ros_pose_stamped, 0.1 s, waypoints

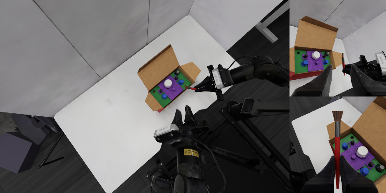R 259 -72 365, 33 71 -62, 87 -49 -10, 7. L 235 68 468, 64 -62 -46, -21 -71 67, 30. Camera 280 197 948, 15 -13 -98, -62 -78 1
right_pose: {position: {x: 0.2589, y: -0.0716, z: 0.3646}, orientation: {x: -0.789, y: -0.434, z: -0.351, w: 0.257}}
right_gripper: {position: 0.0073}
left_pose: {position: {x: 0.2348, y: 0.0675, z: 0.4680}, orientation: {x: 0.853, y: 0.038, z: 0.359, w: 0.378}}
left_gripper: {position: 0.0302}

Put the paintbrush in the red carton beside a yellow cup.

right_pose: {position: {x: 0.2549, y: -0.0458, z: 0.3879}, orientation: {x: -0.751, y: -0.469, z: -0.375, w: 0.275}}
right_gripper: {position: 0.0000}
left_pose: {position: {x: 0.2348, y: 0.0676, z: 0.4679}, orientation: {x: 0.852, y: 0.036, z: 0.362, w: 0.376}}
left_gripper: {position: 0.0307}
